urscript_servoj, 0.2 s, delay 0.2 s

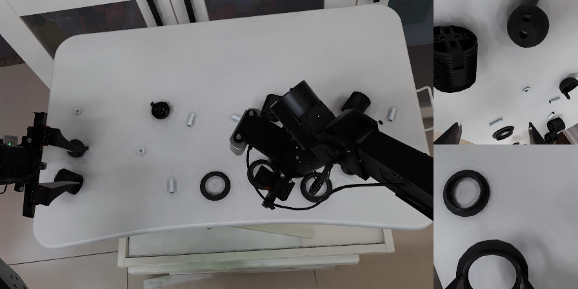R joints 45 108 89 -41 -18 -14, 301 47 56, 8 50 -86, 90 -42 -15, 42. L joints 32 91 77 -65 31 -42, 303 383 78, 29 -44 -85, 91 -15 38, 55. Camera 0 11 849, 40 14 -90, 5 -99 -13
servoj([0.7823, 1.8841, 1.5517, -0.7128, -0.3092, -0.2499]) # right
rq_move(133) # right
servoj([0.5610, 1.5921, 1.3389, -1.1400, 0.5420, -0.7408]) # left
rq_move(96) # left

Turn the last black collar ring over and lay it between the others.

servoj([0.8600, 2.0113, 1.7232, -0.9287, -0.0922, -0.2541]) # right
rq_move(255) # right
servoj([0.5608, 1.7753, 1.5707, -1.3534, 0.3571, -0.6669]) # left
rq_move(103) # left
